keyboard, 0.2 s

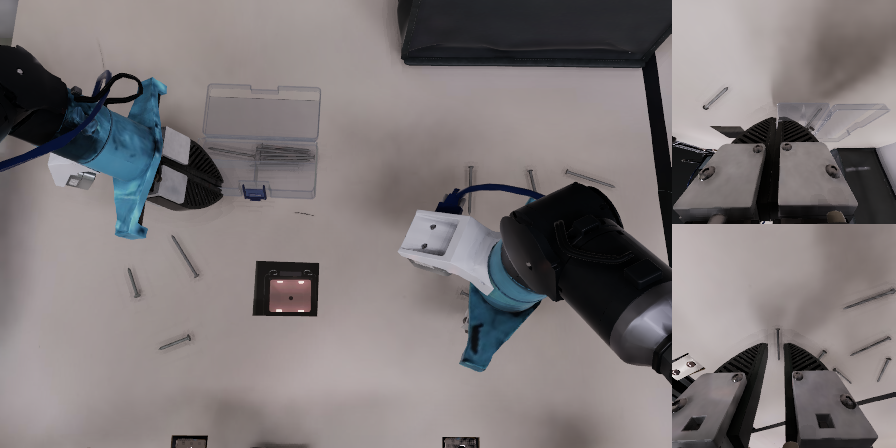R 147 662 104, 0 100 -2, 43 2 90, 20. L -150 664 230, 52 85 -4, 5 2 100, 2. Camera 692, -1 96 27, 100 1 0

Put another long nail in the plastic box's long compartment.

L> x2
